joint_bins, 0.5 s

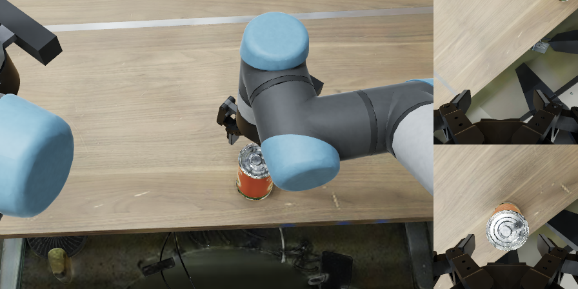R joints -173 -94 129 -125 -90 49, 370 -66 129, 0 0 -100, -66 -75 0, 85. L joints -205 -117 117 -89 -89 17, 325 251 307, 0 1 -100, -67 -75 -1, 85. Camera 7 20 869, 46 -3 -89, -6 -100 0

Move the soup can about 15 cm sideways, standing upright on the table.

125 138 135 111 128 125 255 128 128 128 128 128 128 255
